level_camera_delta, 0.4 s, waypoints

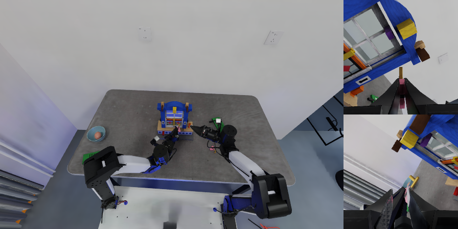R 116 624 429, -89 2 46, 26 85 46, 17. L 31 655 435, 37 -5 93, 39 -90 -21, 6. Camera 890, 1 77 64, 100 -1 0

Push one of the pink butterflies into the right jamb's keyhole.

R556513495544503466501 L525539518508486550494
